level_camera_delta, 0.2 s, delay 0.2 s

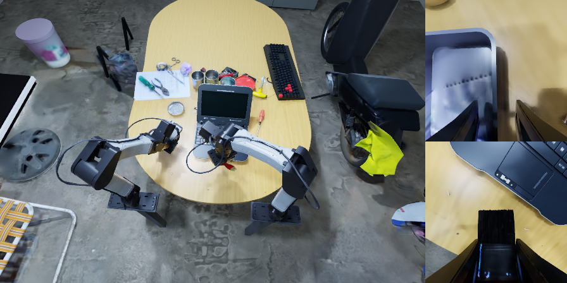R 52 865 372, -5 100 8, 86 0 50, 39. L -188 958 509, 8 85 52, 84 22 -50, 39. Camera 987, 2 88 47, 100 -2 0

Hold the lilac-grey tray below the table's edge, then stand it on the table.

R500500500500500500461 L499500501500501500499
